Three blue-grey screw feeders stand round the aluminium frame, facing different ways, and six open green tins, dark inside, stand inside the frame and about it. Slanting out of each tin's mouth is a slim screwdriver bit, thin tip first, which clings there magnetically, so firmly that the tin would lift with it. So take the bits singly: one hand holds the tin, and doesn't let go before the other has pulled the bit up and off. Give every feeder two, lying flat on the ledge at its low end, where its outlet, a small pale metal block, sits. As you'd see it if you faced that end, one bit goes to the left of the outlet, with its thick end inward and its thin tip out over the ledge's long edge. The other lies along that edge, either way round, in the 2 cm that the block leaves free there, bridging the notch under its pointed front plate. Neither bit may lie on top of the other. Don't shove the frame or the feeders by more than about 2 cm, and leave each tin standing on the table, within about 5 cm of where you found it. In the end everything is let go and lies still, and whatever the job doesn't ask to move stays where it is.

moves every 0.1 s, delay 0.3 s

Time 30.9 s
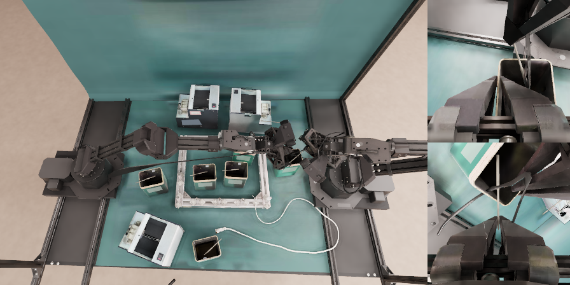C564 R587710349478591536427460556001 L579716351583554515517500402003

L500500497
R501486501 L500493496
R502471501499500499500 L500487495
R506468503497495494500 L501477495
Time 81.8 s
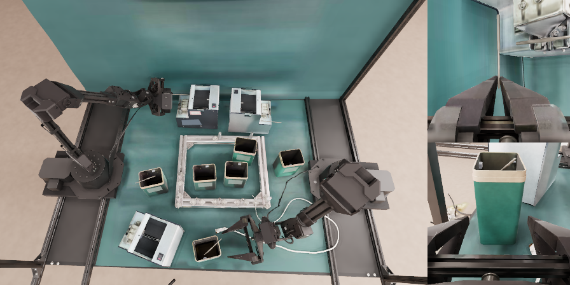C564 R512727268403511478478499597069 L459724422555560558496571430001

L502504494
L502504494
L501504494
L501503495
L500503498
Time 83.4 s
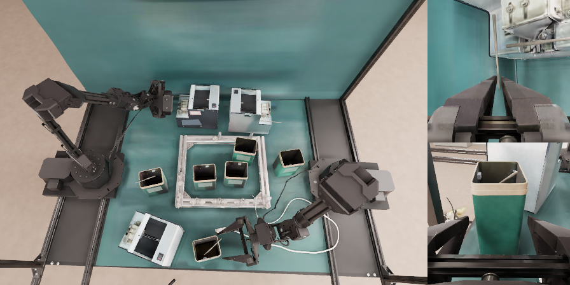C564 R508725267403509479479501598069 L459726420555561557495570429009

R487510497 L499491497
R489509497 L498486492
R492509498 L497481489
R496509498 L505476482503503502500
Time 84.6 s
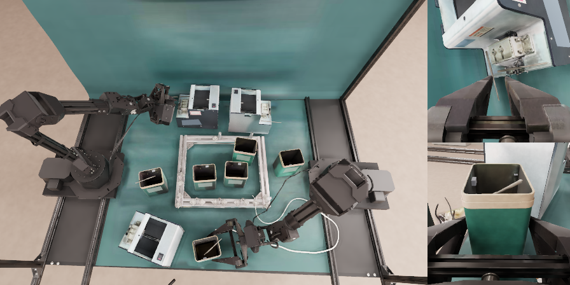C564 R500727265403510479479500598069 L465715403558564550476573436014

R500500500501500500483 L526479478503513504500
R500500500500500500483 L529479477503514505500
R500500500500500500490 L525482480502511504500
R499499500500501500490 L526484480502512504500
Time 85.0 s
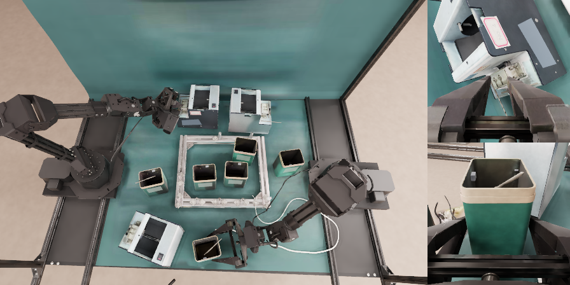C564 R500728265403510479479500598066 L473710393560567543458573445018

R500500500500500500490 L528485478502514506500
L526487481502512505500
L527490479501513505500
L529491477501515506500
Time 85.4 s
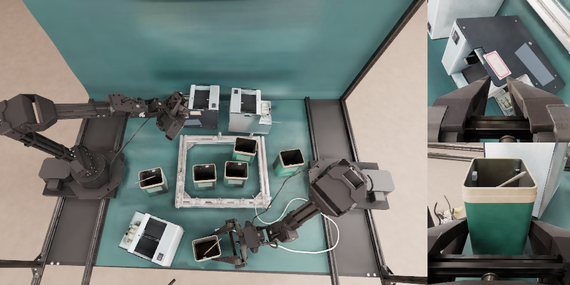C564 R500728266403511480480500598063 L480706384561571535444570455018

L526491480501512504500
R500500501 L527491478501513504500
R501502500 L529492476501515505500
R501502500 L525492480500512504500
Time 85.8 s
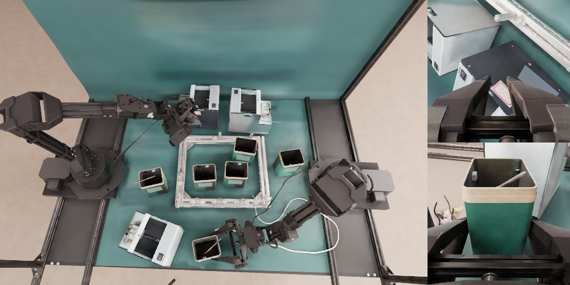C564 R500728266403511480480500598063 L488705375560576525432565467018

R501502500 L525493477500513504500
L527494474500515505500
L524493477500513504500
L524494475500513504500
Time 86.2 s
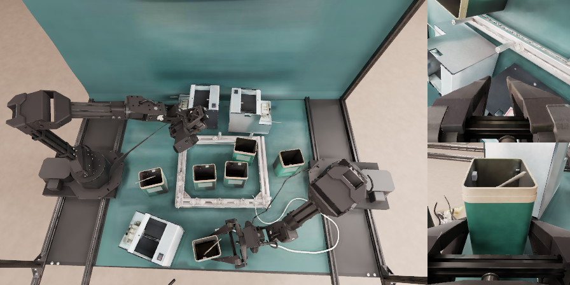C564 R500728265403510480479499598063 L495705366558580516423560479018

R501502500 L525494473500515504500
R501502500 L521493477500513503500
L521494473499514503500
L522493471499515503500
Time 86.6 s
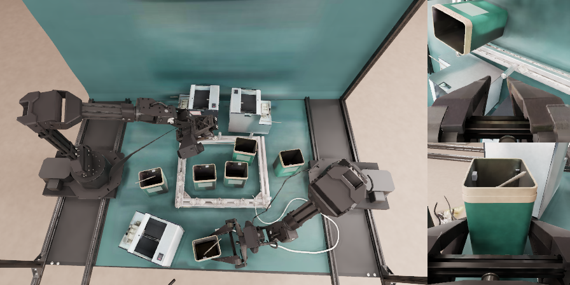C564 R500728266403510480479500598063 L502706357553584506416554493018

L519493475500513502500
R500502501 L518493472499514502500
L519493469499516503500
L516492474499513502500
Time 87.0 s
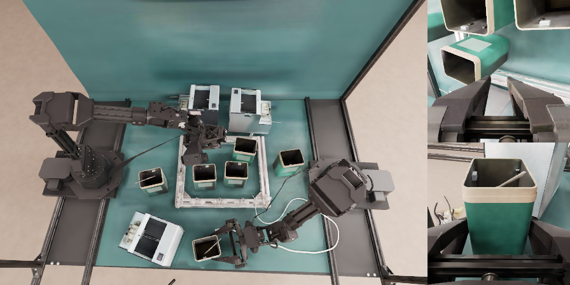C564 R500728266403510480479500598063 L508707347548588496413548508018

L515492471499514502500
L516491468498517502500
L513491474498513501500
L511490470498514501500
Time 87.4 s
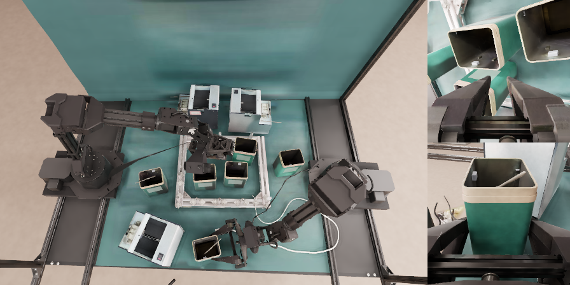C564 R500728266403510480479500598063 L512708336542590488413544523018

L511491467498517501500
L509491474498514501500
L509490470497515501500
L508490466497517501500
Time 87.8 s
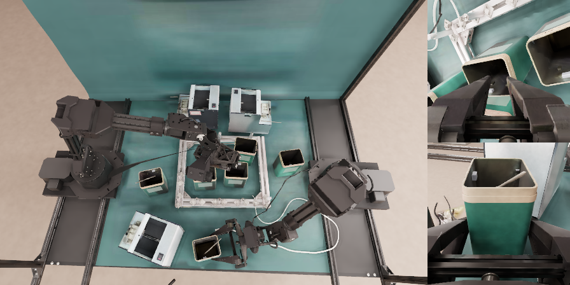C564 R500728266403510480479500598063 L515708326535591479417540538018

L507489474498513500500
L505488471497514500500
L505488466497518500500
L503488460496521500500
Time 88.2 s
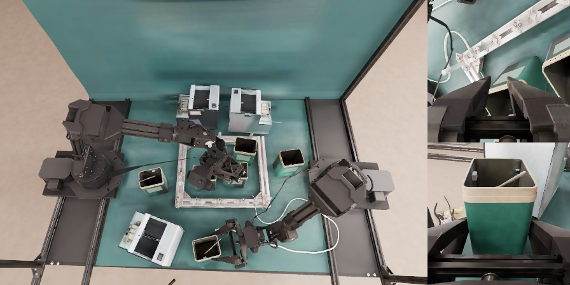C564 R500728266403510480479500598063 L516709315526592471424538552018

L502488456495523500500
L499488458495523500500
L498487460495522500500
L495487461494522500500
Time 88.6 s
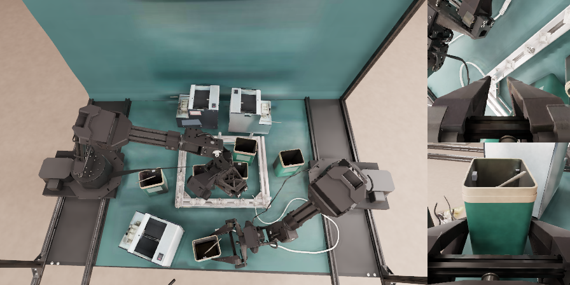C564 R500728266403510480479500598063 L516709303516591463436538567018

L494486462494522499500
L497486474495514499500
L497487478496512498500
L496488480496512498500
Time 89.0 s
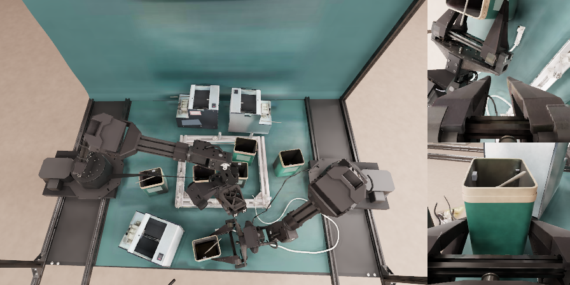C564 R500728266403510480479500598063 L514708290503589455455541579018

L495488480496513498500
L496488483496510498500
L497489486497508498500
L498489489497506498500
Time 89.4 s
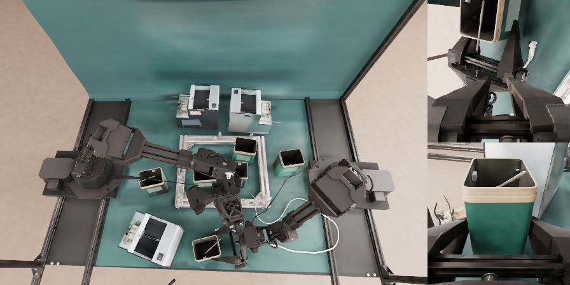C564 R500728266403510480479500598063 L512708282495587452468544584018

L498491491498505498500
L498491490498505498500
L499490491498505498500
L498489491498505498500
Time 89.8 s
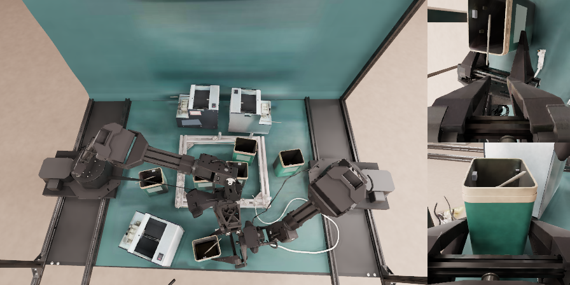C564 R500728266403510480479500598063 L510708277490586450475546585018

L499489492498504498500
L500489496498503498500
L502488498498502498500
L502488499
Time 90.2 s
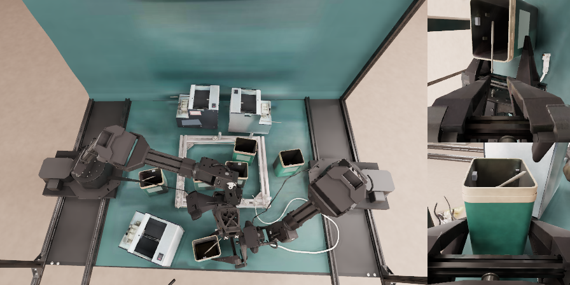C564 R500728266403510480479500598063 L509709275487585450479547586018

L502488500
L502488500
L501489500
L500491500
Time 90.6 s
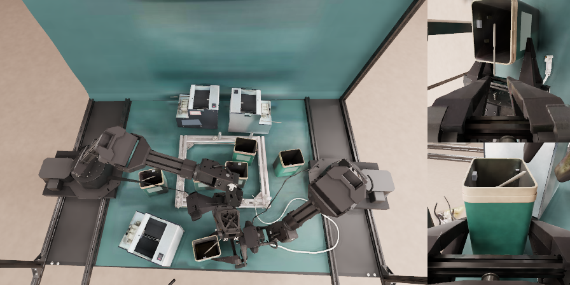C564 R500728266403510480479500598063 L508709274486585449480548586018

L501493500
L501493501
L500495501
L500496501
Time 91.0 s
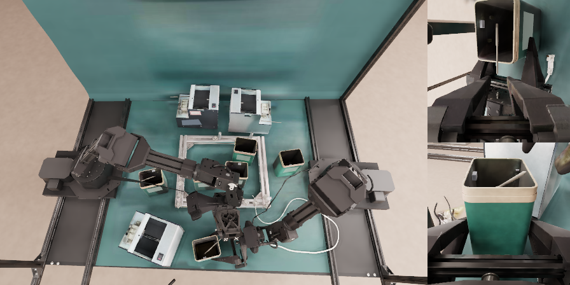C564 R500728266403510480479500598063 L509708273486585449481548585018

hold
hold
hold
hold
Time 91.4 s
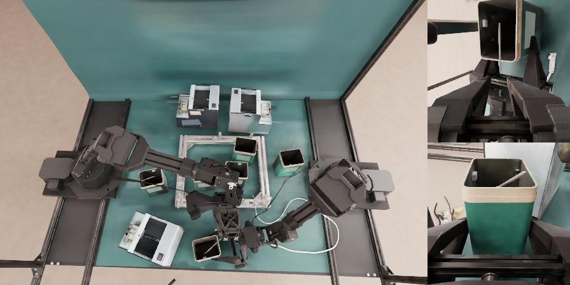C564 R500728266403510480479500598063 L509706273487585448482549585018

L498507497501498500500
L498510494500496499500
L497514494500495500500
L496512494500496501500
L496510493
L496509493
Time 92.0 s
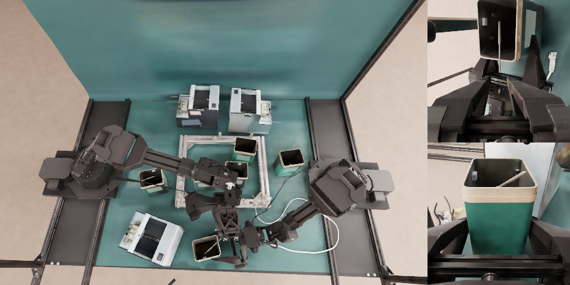C564 R500728266403510480479500598063 L509708273490585448480549585018

L496511494
L497509494
L497510495
L497510494
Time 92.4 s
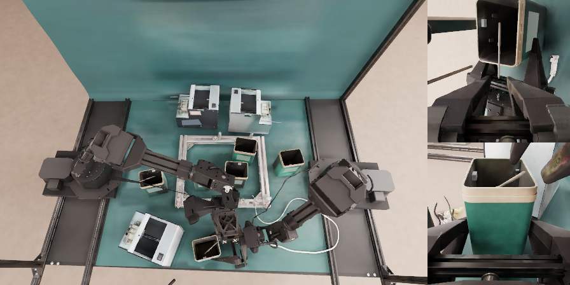C564 R500728266403510480479500598063 L508710272491585448479550584018

L496509495
L496509497
L497509498
L497508498
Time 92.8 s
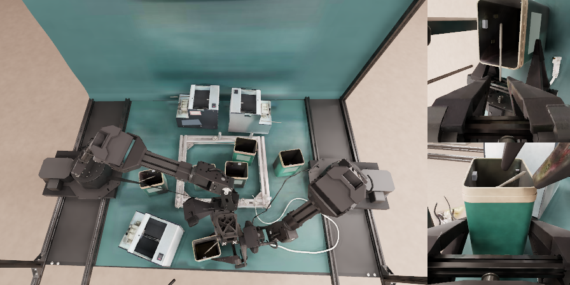C564 R500728266403510480479500598063 L508711270492585447479550584018

L497508498
L497507498
L498506498
L499505498
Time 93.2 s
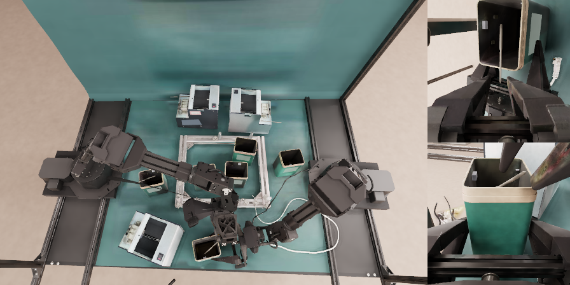C564 R500728266403510480479500598063 L508711270492585448478550584018

L499505499
L499505500
L500503500
L500503500
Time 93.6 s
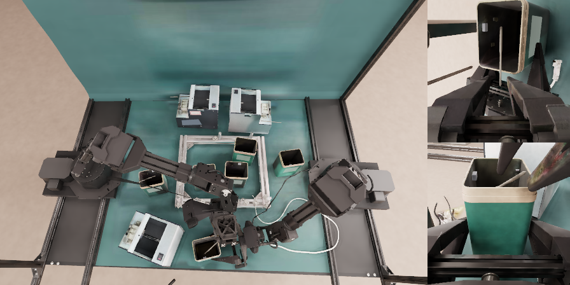C564 R500728266403510480479500598063 L508712270491585448478550584018

hold
hold
hold
hold
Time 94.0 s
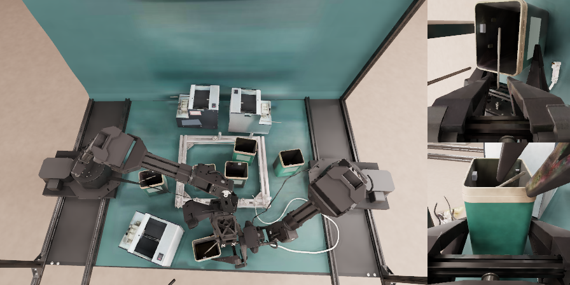C564 R500728266403510480479500598063 L507713270490585448477549584018

hold
hold
L501498500
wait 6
L500500500500501500482
L500500501500500500482
L501499500500500500493
hold
hold
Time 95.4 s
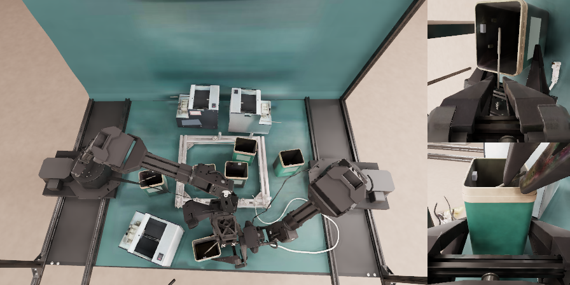C564 R500728266403510480479500598063 L507713270490585448477549584005

hold
hold
hold
L501497501
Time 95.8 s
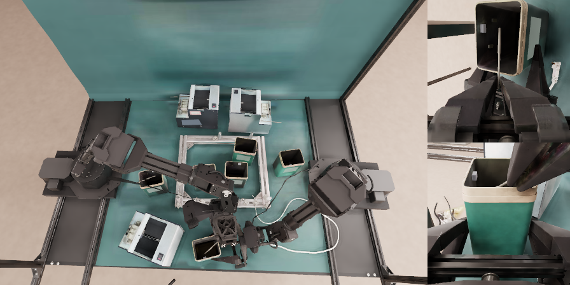C564 R500728266403510480479500598063 L507713270490585448477549584002

L503496503
L505492505
L507488507
L504475505501498500500
L499467506502496502500
L487465502504490505500
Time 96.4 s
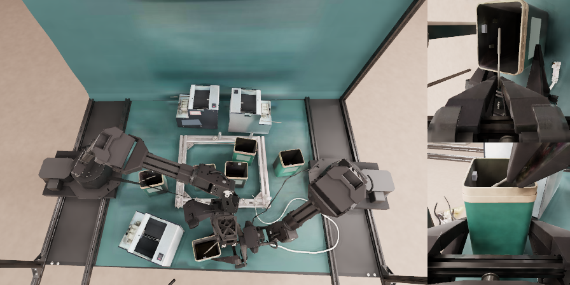C564 R500728266403510480479500598063 L508711269489585448478549584002

L478463498506485506500
L480471497505489504500
L474479495505490505500
L469483497506486507500
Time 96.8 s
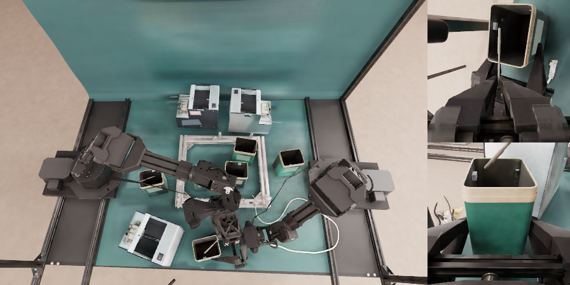C564 R500728266403510480479500598063 L507703271490586450468544584002

R500500500500500500514 L463482498507482507500
R500499500500500500508 L460483497508482507500
R500498499500500500506 L459486499508482506500
R499495501 L458489501507481506500
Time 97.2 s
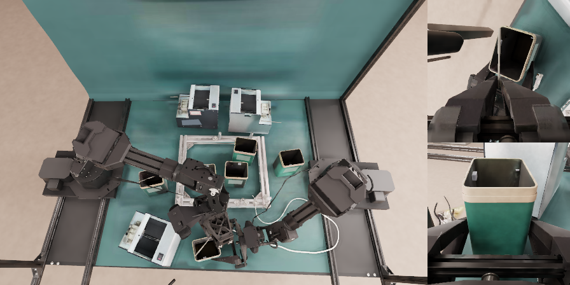C564 R500729266403510480479500598063 L499696270491589455451535580002

R505492501 L457491503507481506500
R511492504 L458492506507480505500
R520490506 L457494507507480505500
R526485505 L457496509507480504500
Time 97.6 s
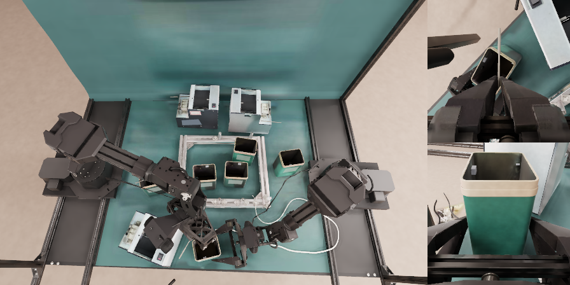C564 R500730266403512480480500598069 L485691269494592462430523568002

R527482503498499503500 L457498512507480503500
R525482504498499503500 L458499513507480503500
R514471507499500502500 L461500513505482502500
R504459511499501500500 L465503514505483502500
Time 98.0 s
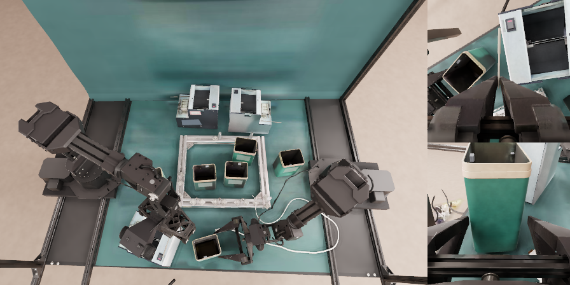C564 R506731269403514481480499598069 L471687272498595469413514548002

R499457510499502499500 L473504512504486501500
R494461519499502496500 L475505512504487501500
R490465528500503493500 L475506512503487501500
R487467532500503492500 L476508512503487501500
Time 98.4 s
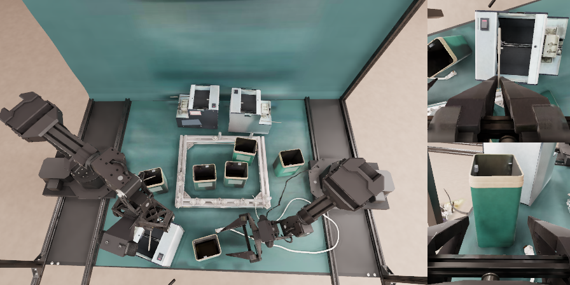C564 R511724270403515480480499598069 L458685276503597474404510527002

R480470528500502492460 L477509512503486501500
R473474523500501491460 L477509513503485501500
R470474519500501493468 L479509513503486500500
R465472513500500495488 L481510512503487500500
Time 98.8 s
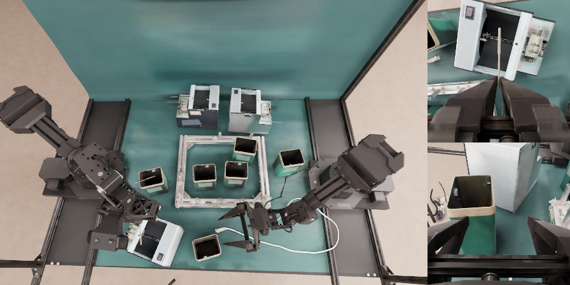C564 R508716278405525483483501598063 L450685280507597477401510510002

R461472508500500496500 L482512513503487500500
R458472507499500497500 L482512514502486500500
R457475507499499498500 L484512512502486499500
R456480507500499498500 L485514512502486499500
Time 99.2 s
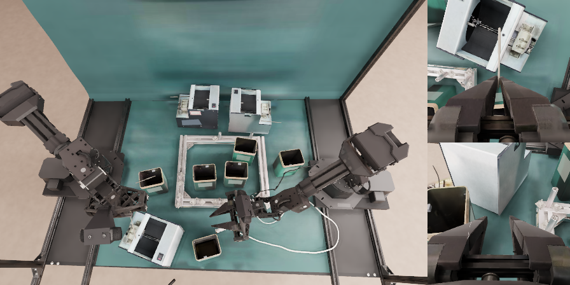C564 R499712285409538484484502599025 L443686285512597481401510491002

R456481509500499498500 L486514512502487499500
R456481509500499498500 L488515512501487499500
R456480511501499498500 L489516511501486499500
R457480513501499499500 L491515511501486499500
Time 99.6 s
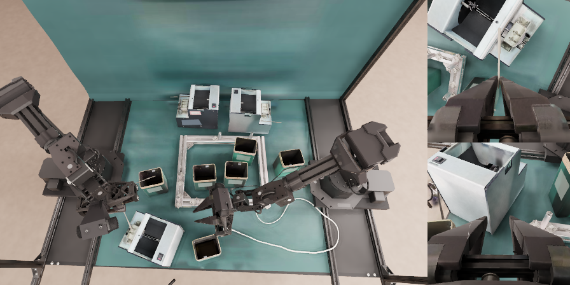C564 R485707288412543483483504598025 L437688289517597483404511473002

R458480515501499499500 L492516510501487499500
R457480518501499499500 L493516509501487499500
R459481519501499499500 L493517508500487498500
R460480523501499500500 L494517508500487498500
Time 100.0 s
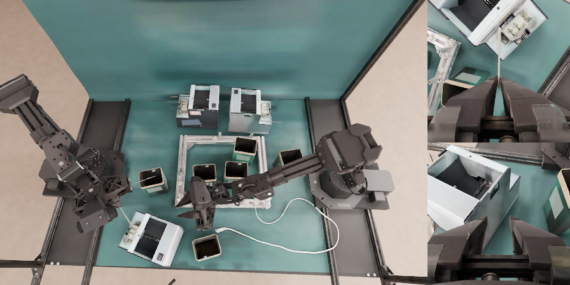C564 R472706292415549482481504598025 L433690292522596484411512456002

R462482526502498500500 L496517507500487498500
R464482526502499499500 L497517507500487498500
R466485529502499499500 L498518506499486497500
R467486531502499499500 L498519505498485497500
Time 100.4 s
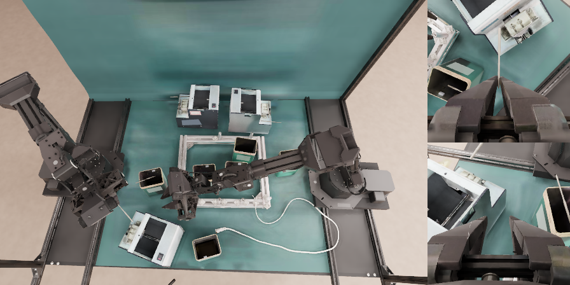C564 R460705299418554481479503598025 L431693294527595485421513440002

R473486528 L499517504498488498500
R480489523502500502500 L499519503497487497500
R484491518502499503500 L499522503496485497500
R489489510501499503500 L500517502498490497500
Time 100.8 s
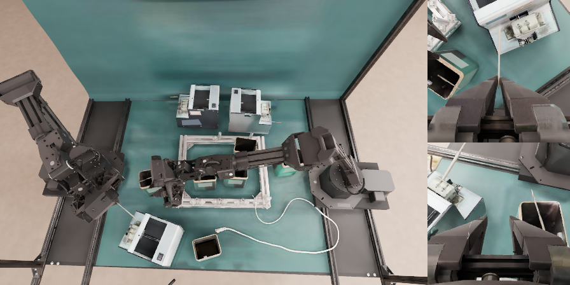C564 R450707309422560481478502597025 L429696296533593484434511425002

R493483504500500504500 L500519501498490498500
R495479501500500505500 L501521501497488498500
R495479502500500505500 L500520500497491498500
R495478502499501505500 L501519501499495498500
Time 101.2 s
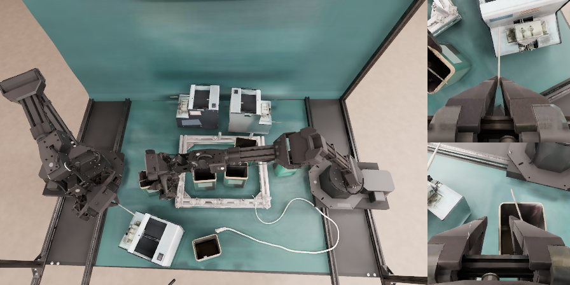C564 R446711314424562482477501597025 L428700296538591483449505414002

R495477502499501505500 L501518502501497499500
R496481501500500504500 L501518502502497499500
R497484501500500503500 L501517501502498499500
R498487501 L501517501502499500500
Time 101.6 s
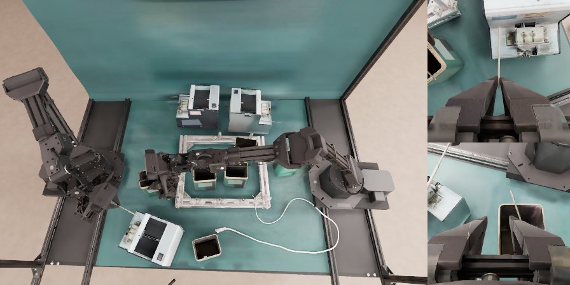C564 R446710314423562482477500597025 L428704295542589481459500409002

R500490501 L501518502502498500500
R500492501 L501516503503499500500
R500493500 L500513503504500500500
R500496500 L500511504505501500500
